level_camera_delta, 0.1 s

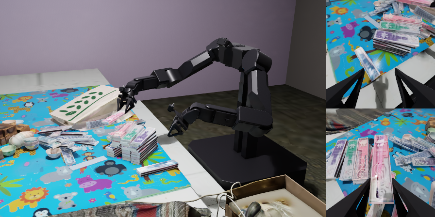R -236 676 1814, -32 63 -71, -91 2 42, 48. L 39 673 1514, -69 71 13, 15 -3 99, 72. Camera 853, 0 34 94, 100 0 0

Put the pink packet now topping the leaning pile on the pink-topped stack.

R513467465497489504487 L502465494496509501500
